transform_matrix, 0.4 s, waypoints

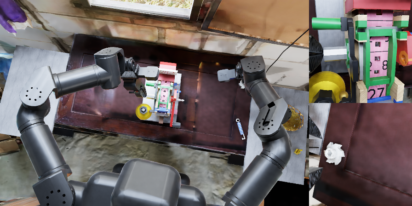R 573 -374 86, 7 -26 -96, 96 27 0, 45. L 415 89 146, -24 -34 -91, -97 4 24, 0. Camera 148 -8 1376, 19 3 -98, 16 -99 0
right matrix: -0.258 0.964 0.067 0.573 0.929 0.267 -0.256 -0.374 -0.264 -0.004 -0.964 0.086; gripper: 0.045
left matrix: 0.043 -0.969 -0.243 0.415 -0.938 0.045 -0.344 0.089 0.344 0.243 -0.907 0.146; gripper: 0.000

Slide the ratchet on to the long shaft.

right matrix: -0.254 0.965 0.068 0.578 0.932 0.263 -0.251 -0.390 -0.260 0.000 -0.966 0.034; gripper: 0.046
left matrix: 0.042 -0.969 -0.245 0.415 -0.938 0.046 -0.344 0.089 0.345 0.244 -0.906 0.146
